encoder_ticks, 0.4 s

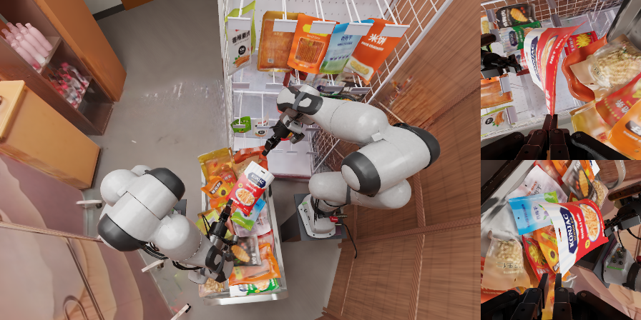R joints -5 -20 26 -155 51 106 126, 229 -140 325, -46 52 -72, -50 52 69, 12. L joints -116 23 -14 -150 74 89 -71, 18 38 241, 91 -41 -12, -1 26 -96, 3. Camera -244 9 1275, 42 -3 -91, -5 -100 1
1996,1818,2341,290,2627,3251,3485,12,726,2305,1884,340,2892,3065,1241,3

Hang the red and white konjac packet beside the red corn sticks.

2005,1804,2330,290,2627,3225,3497,12,726,2305,1884,340,2892,3065,1241,0
